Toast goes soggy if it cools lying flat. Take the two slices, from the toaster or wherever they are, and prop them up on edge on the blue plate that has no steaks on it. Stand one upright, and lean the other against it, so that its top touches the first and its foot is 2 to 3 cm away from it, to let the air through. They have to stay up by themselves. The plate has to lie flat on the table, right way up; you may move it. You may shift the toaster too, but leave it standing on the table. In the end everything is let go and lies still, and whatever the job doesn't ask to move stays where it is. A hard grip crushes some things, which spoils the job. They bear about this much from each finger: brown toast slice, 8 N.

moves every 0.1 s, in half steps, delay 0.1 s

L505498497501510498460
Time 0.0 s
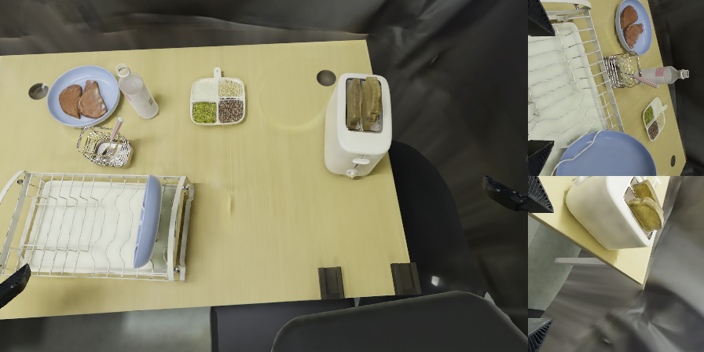C570 R626657320466559574590496544108e603649206 L380661274533560573591500459108e422621168

L512498495503520497460
L537500487504530493460
L563502475505538489460
L586508467505542489468
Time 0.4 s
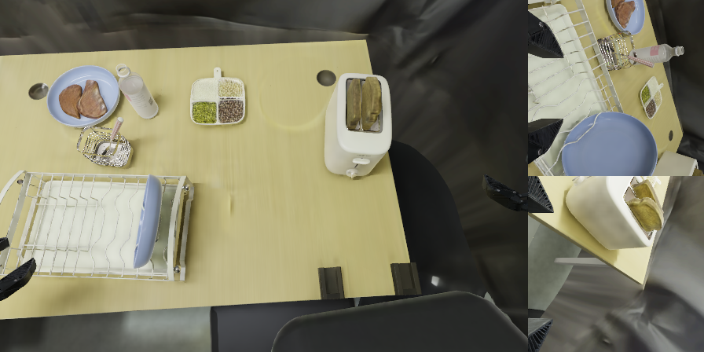C570 R626657320466559574590496544108e603649206 L386661271547557567583498444067e420621170

L601512463506542491478
L611516464505540491490
L613522466505538491500e507488483
L604522476505536491500e494482490
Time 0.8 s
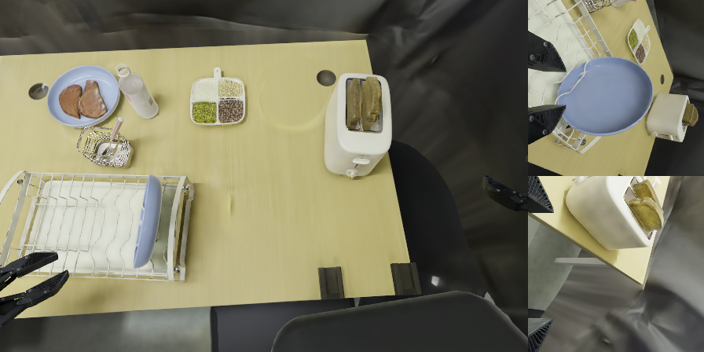C570 R626657320466559574590496544108e603649206 L406663264568551552562496422041e421622169

L593526479502534492500
L575522491502530492500
L560518500502524494500e474490518
L536512506503516497500e469480514
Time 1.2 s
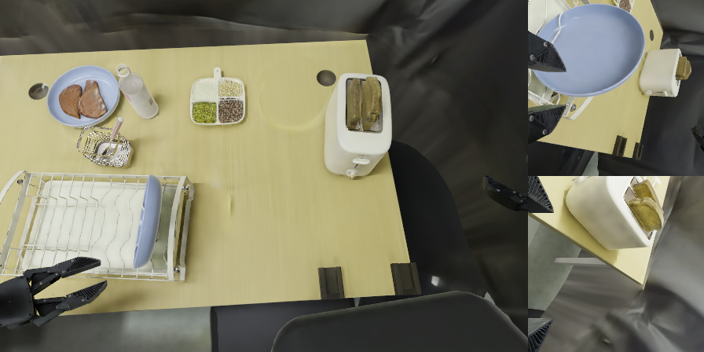C570 R626657320466559574590496544108e603649206 L423667262581545537544496410041e420620169

L521512499501512498500
L509508498
L504502501
hold
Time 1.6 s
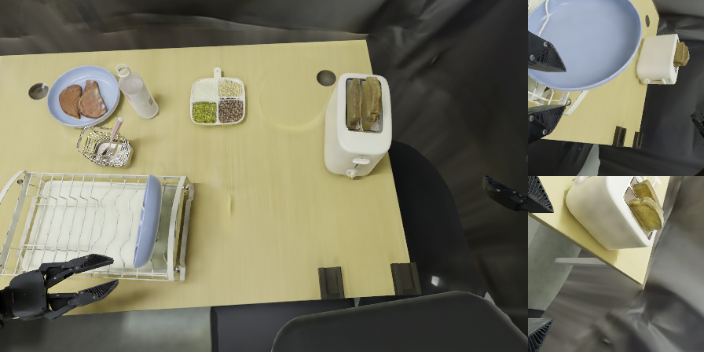C570 R626657320466559574590496544108e603649206 L427669262584544532538495408041e416618171

hold
L512504503
L521510508
L532516511
L538518512e493492502
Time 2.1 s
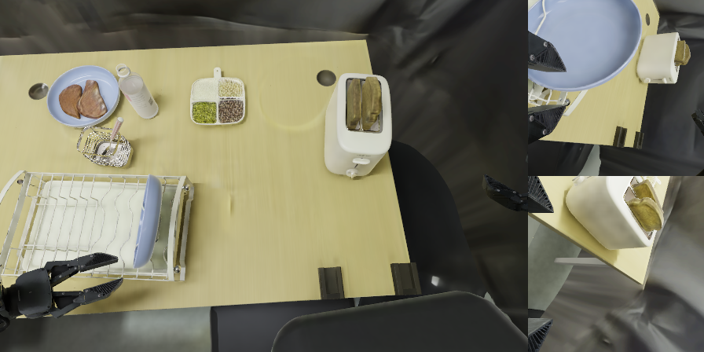C570 R626657320466559574590496544108e603649206 L429670263584544532537496407041e416619171

L536516512499502498493e491492502
L534516505498504499493
L525514507500500500483
L521508508500500500486
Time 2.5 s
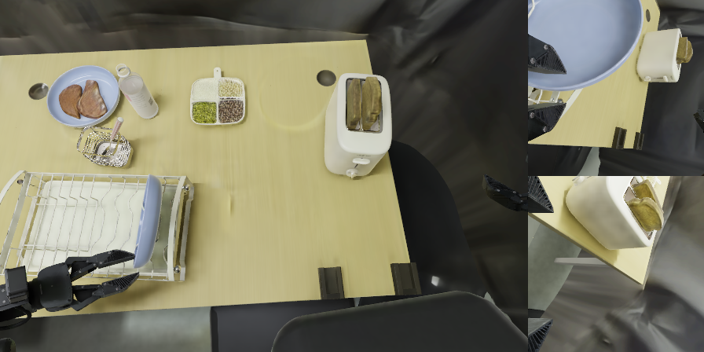C570 R626657320466559574590496544108e603649206 L436674265584544531537496407034e416618172

L514506504500500500468
L510504503500500500475
L505504503500500500485
L503502503
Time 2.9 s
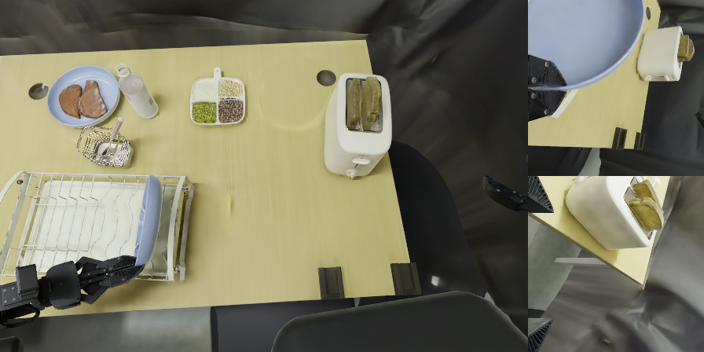C570 R626657320466559574590496544108e603649206 L438675266584545531536496407005e416619172

hold
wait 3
L494496500499500489496
L486490498499504479496
L484486500500504475496
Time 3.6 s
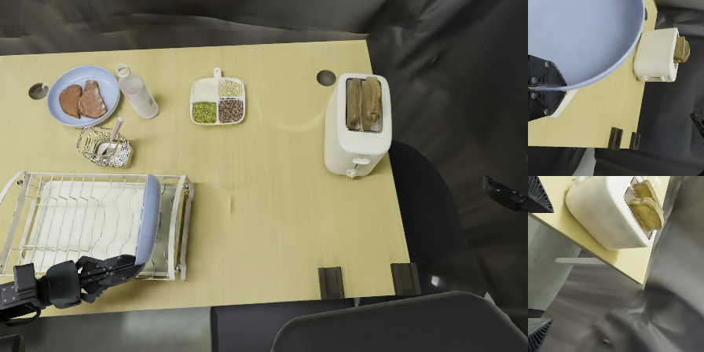C570 R626657320466559574590496544108e603649206 L438674266586540530536494407005e416620173

L487482503500500477496
L493482504501500482496e485496517
L497484503502500484496e481490516
L504488501501500490497
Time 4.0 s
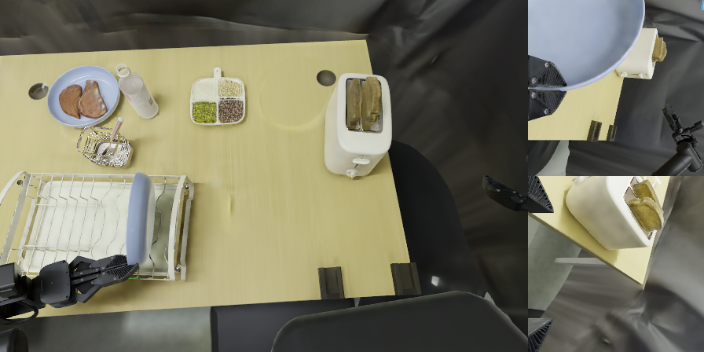C570 R626657320466559574590496544108e603649206 L436671266592526530534488407004e415622177

L509490496
L513486497
L515484498
L513480499e486472492
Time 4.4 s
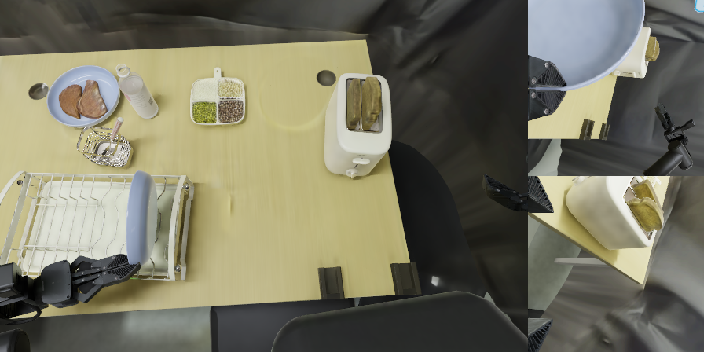C570 R626657320466559574590496544108e603649206 L438669266593523530533487407004e413620177

L509480498501500502497e482468491
L510478494500504508497
L509474496499502510497
L504482499500502506497
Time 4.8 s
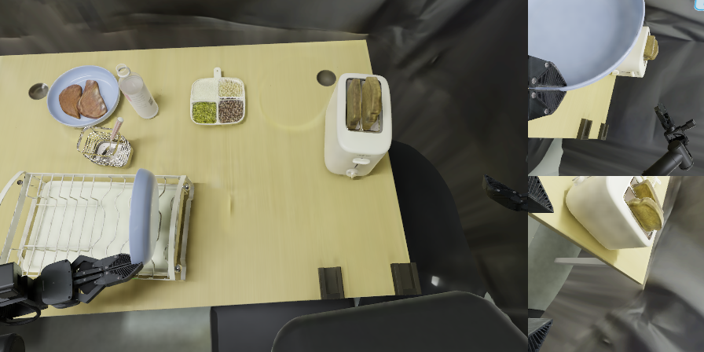C570 R626657320466559574590496544108e603649206 L441665266592525530534488407004e411615175

L501492498
hold
hold
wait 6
R500492500502494492460 L499488510500502500497
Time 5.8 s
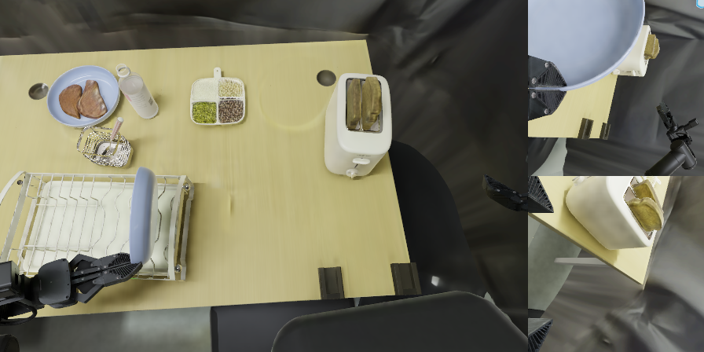C570 R626657320466559574590496544108e604649206 L441663266592527529533489406004e410613174

R498486499504486485460 L499478520500506500497
R494478500505476472460 L499462535500512500497
R489472501505472466460e552470475 L498450547502514501497
R481468503507468460462e558466476 L502434563501520502497
